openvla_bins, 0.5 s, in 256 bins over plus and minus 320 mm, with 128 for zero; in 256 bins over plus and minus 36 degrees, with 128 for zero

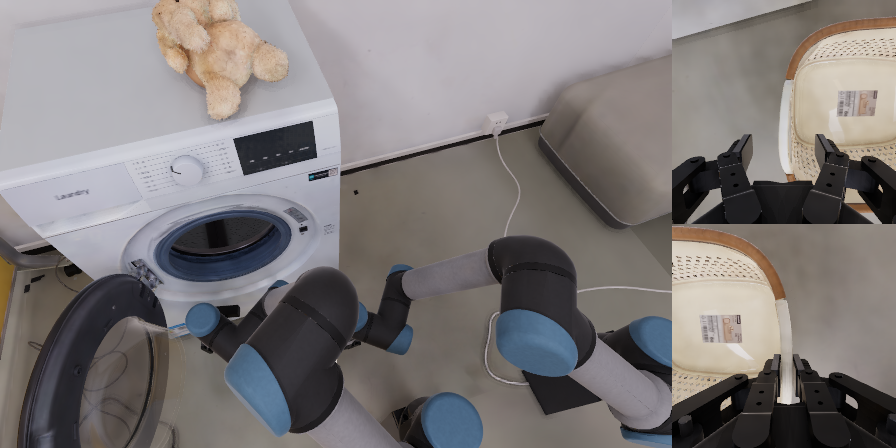R -1 369 1186, -13 53 84, 99 2 14, 10. L -294 365 1146, 4 52 85, 100 -8 1, 56. Camera 1371, 0 -53 -85

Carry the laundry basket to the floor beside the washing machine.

128 128 128 128 128 128 0 128 131 132 128 128 128 142
